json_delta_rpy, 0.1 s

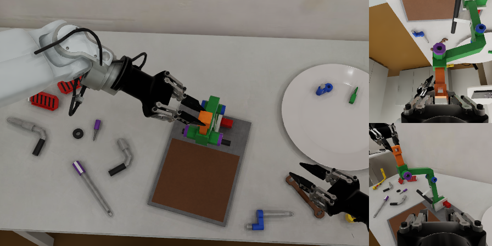R 428 -216 210, 58 71 -40, 72 -68 -16, 35. L 483 -6 316, -17 -85 -50, 98 -20 1, 24. Camera 113 -1 1092, 42 3 -91, 8 -100 0

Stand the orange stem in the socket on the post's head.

{"right": {"position": {"x": 11.7, "y": -6.6, "z": -7.6}, "rotation": {"roll": -1.1, "pitch": 1.1, "yaw": -0.5}, "grip": 0.41}, "left": {"grip": 0.51}}
